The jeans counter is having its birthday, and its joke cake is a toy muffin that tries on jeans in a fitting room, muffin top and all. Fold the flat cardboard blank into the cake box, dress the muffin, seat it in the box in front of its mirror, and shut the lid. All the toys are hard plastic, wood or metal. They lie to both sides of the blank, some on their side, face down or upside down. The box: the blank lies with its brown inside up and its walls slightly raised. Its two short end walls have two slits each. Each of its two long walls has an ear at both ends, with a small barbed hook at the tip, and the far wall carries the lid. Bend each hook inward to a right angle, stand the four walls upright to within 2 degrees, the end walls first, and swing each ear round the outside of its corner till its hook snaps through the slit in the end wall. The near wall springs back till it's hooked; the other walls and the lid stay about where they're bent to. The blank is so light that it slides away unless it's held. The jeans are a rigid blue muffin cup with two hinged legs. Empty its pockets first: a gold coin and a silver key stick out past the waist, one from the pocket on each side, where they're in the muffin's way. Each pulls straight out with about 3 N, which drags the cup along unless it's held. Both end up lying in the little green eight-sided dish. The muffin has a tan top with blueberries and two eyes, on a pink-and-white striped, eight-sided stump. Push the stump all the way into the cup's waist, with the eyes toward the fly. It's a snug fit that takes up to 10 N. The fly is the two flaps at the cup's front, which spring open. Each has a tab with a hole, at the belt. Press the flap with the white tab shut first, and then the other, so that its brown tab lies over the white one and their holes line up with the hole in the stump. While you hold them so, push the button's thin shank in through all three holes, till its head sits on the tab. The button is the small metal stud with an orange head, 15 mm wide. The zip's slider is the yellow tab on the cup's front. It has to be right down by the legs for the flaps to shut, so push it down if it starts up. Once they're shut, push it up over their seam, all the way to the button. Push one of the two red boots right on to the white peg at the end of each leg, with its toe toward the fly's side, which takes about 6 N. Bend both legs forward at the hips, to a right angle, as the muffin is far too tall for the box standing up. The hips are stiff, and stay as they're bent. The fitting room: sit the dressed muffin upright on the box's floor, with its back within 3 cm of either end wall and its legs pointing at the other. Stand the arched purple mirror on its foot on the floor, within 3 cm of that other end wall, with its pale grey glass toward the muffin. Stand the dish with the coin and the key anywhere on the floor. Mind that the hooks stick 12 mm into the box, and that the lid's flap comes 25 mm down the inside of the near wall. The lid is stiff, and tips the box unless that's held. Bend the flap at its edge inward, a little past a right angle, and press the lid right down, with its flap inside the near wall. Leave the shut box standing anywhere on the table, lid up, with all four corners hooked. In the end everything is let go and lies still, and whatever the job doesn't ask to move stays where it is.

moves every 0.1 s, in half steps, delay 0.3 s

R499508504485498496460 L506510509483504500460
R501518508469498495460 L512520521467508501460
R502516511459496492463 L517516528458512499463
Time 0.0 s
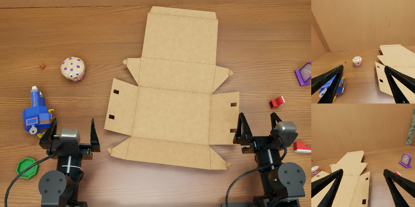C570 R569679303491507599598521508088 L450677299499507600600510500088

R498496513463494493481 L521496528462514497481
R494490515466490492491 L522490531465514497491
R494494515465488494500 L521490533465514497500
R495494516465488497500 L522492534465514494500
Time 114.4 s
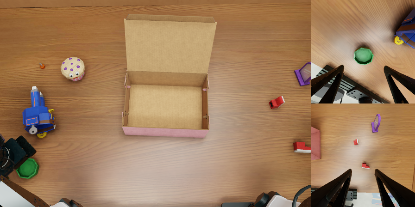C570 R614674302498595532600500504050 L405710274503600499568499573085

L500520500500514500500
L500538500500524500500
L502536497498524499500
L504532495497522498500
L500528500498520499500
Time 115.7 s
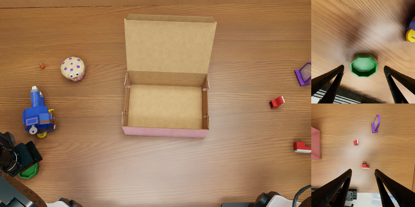C570 R614674302498595532600500504050 L404721274502600499580499560085

L501504498
hold
hold
L500500500500500500460
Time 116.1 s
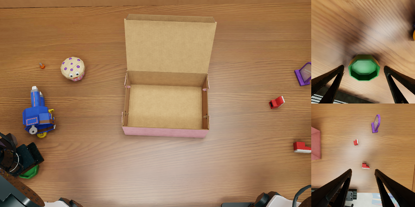C570 R614674302498595532600500504050 L405724273503600498580499559085

L500500500500500500460
L500500500500500500460
L500500500500500500460
L500500500500500500460
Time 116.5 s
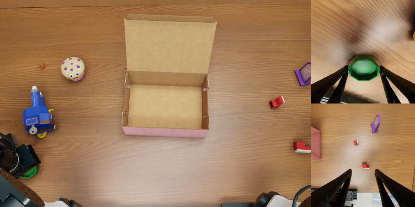C570 R614674302498595532600500504050 L405724273503600498580499559062

L500500500500500500460
hold
hold
hold
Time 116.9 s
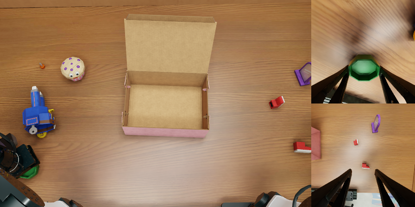C570 R614674302498595532600500504050 L405724273503600498580499559059

hold
R508510526499498502500 L500482500
R518522553497496500500 L500464500
R523534570494494501500 L498446503
R516538572494492501500 L495422516505498506490
R518534573496492499500 L497408528509498512490
R519530572494494498500 L506404529509496512490
R519532572493494500500 L519404532507492510490
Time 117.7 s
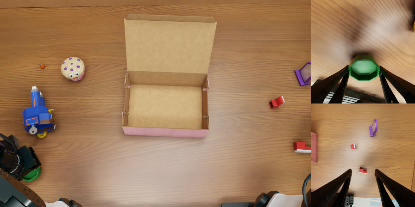C570 R618678311497595532600501507050 L407721271507600495580498559059

R518534573492494497500 L523404532508490509490
R519536574492494497500 L525404534510488510490
R511524548494496498500 L514428528510488510490
R511524548494496498500 L526436529510490510490
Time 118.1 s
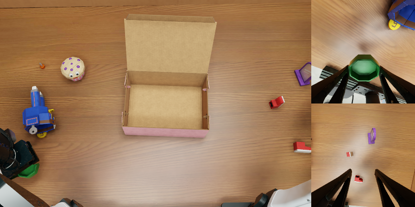C570 R623683323495595530599501511050 L411708273506600495581498559059

R514524555494496498500 L543436529507494508490
R516534569492494497500 L555426533507496508490
R503534542490496500500 L532440531510492507490
R505534544490494500500 L540454530510498507490
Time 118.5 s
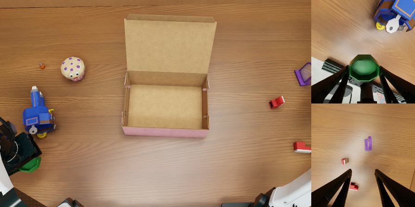C570 R627687334496596529599500514050 L416699275505600495580499560059

R511528553491494498500 L557464530508508506490
R516534572494492498500 L575462533508516506490
R504534545491492498500 L548466526509508504490
R496524519494494498500 L551470525509506504490
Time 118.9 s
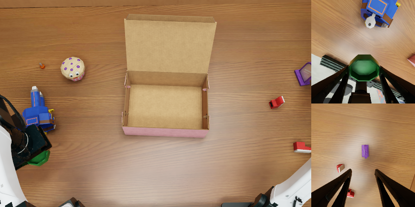C570 R630691343495596527599501516050 L424693279503600495582500557059

R490508503495496496500 L561474528509510504490
R490502500 L578474533509516504490
R490502500 L552476524510506503490
R490502500 L552476527510506503490
